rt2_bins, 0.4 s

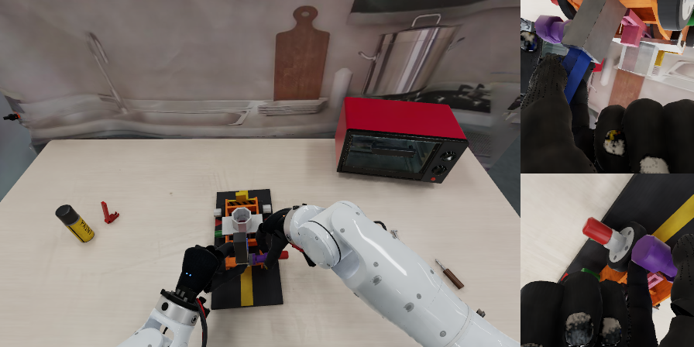R 392 -22 97, -45 43 -78, -89 -12 44, 31, tips -9 -132 194, -1 -178 190, -4 -127 90, 6 -125 86, 10 -127 69. L 370 28 137, 27 -84 -46, 92 8 38, 9, tips -14 149 186, -14 161 176, -11 134 94, -1 132 79, 10 126 67. Camera 93 -15 699, 68 1 -73, 0 -100 -2

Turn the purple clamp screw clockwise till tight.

0 128 128 128 132 100 126 155 128 128 128 128 128 128 128 128 128 128 128 128 128 128 128 128 128 128 128 128 128 255 128 128 128 128 128 128 128 128 128 128 128 128 128 128 128
